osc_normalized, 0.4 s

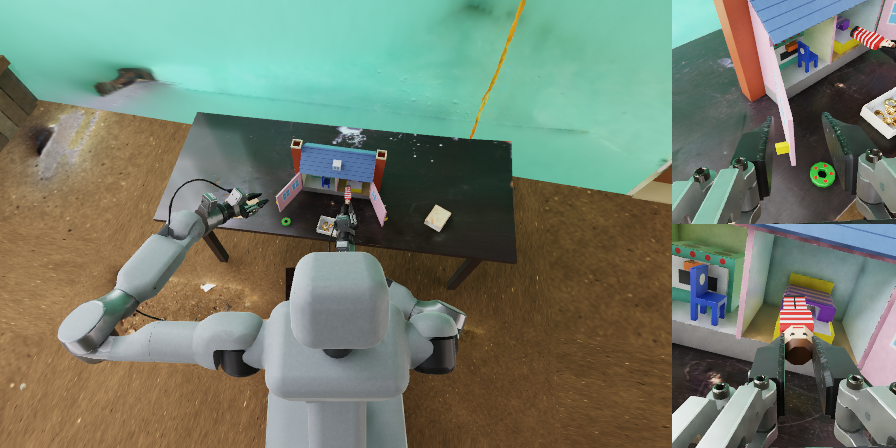R 576 -45 81, 99 -8 -10, -6 -97 22, 20. L 530 254 194, 62 -61 -50, -70 -71 0, 31. Camera -142 7 1274, 47 -1 -88, 0 -100 1

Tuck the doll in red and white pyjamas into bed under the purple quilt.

[0.095, -0.059, -0.041, 0.276, 0.109, -0.132, 0.85, -0.002, -0.011, 0.005, 0.000, 0.005, 0.001, 0.37]
